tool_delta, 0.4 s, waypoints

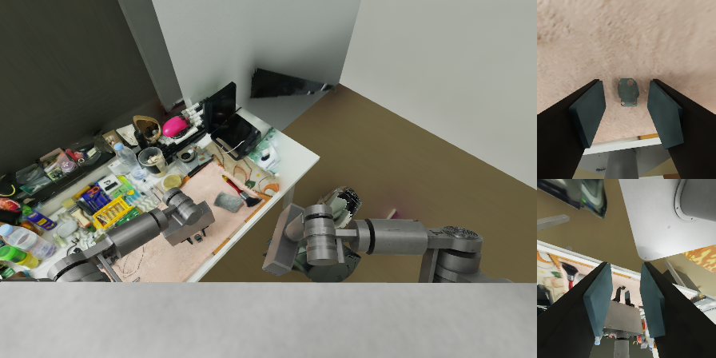R 12 690 233, -29 95 9, -31 -1 -95, 25. L -247 851 336, -2 100 2, 82 0 58, 41. Base. Camera 875, 1 83 56, 100 -1 0

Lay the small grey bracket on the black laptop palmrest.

R500500500500500500501 L500503500499500499499 B500500500
